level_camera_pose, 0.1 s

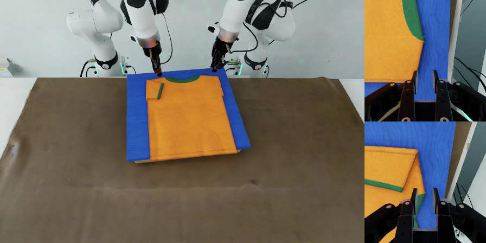R -91 757 806, 16 99 2, -13 0 99, 28. L 163 753 833, -17 99 -2, -14 -1 99, 29. Camera 884, 2 82 57, 100 -2 0
R477689452516599502487500599028 L541688458483599498486499599029

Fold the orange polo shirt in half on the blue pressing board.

L541688458483599498486499599028
